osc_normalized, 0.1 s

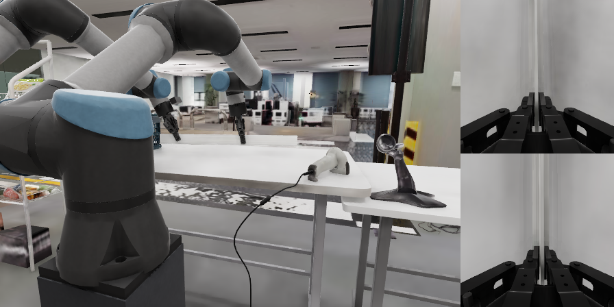R 844 -202 63, 4 -18 -98, -97 -23 0, 4. L 777 82 71, 10 -40 -91, -97 -23 -1, 4. Camera -298 -522 225, 93 31 -19, 31 -95 0

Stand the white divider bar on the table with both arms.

[-0.012, -0.011, -0.003, -0.005, 0.000, -0.040, 1.00, 0.036, 0.001, -0.007, -0.002, -0.002, -0.043, 1.00]
